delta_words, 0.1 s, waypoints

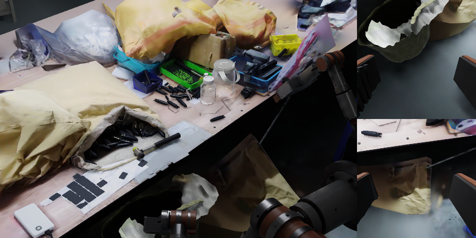R 439 1198 1773, -34 82 46, 81 0 59, 72. L -30 1308 1138, 3 81 58, 100 2 -8, 72. Base. Head 0 43. Camera 1385, 0 60 80, 100 0 0

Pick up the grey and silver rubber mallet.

R left 14 up 52 away 4 tipnear 2 cw 2 tipright 1 L right 35 up 22 away 22 tipnear 2 cw 13 close 1 B500500501
